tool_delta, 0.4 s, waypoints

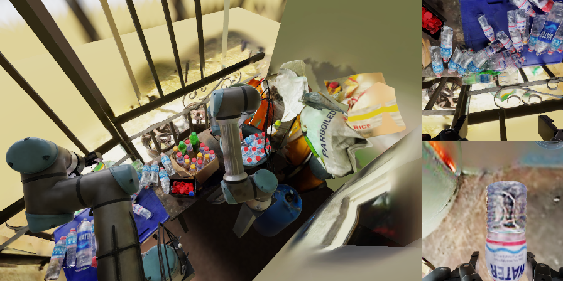R 40 1100 973, 9 97 23, -35 25 -91, 57. L -461 576 330, -30 87 39, -79 0 -61, 87. Camera 1129, 0 78 63, 100 0 0

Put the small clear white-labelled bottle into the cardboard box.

R493501499500505500499
